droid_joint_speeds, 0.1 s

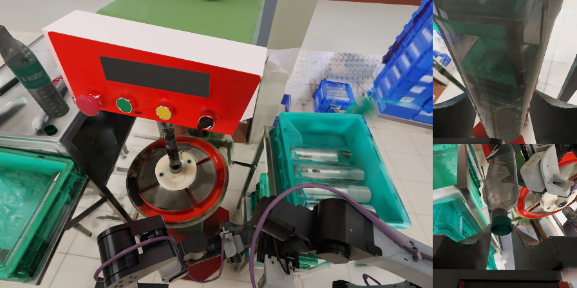R joints 70 79 90 -84 4 -100, 138 -68 247, 16 24 -96, 17 95 27, 29. L joints -61 104 15 84 9 15, 173 -36 66, 34 -93 -10, -92 -31 -24, 66. Camera -48 70 805, 64 -1 -77, 2 -100 3

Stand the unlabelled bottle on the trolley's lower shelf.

[0.07, -0.02, -0.14, 0.11, 0.05, 0.07, 1.00, 0.00, 0.00, 0.00, 0.01, 0.00, -0.02, 0.71]
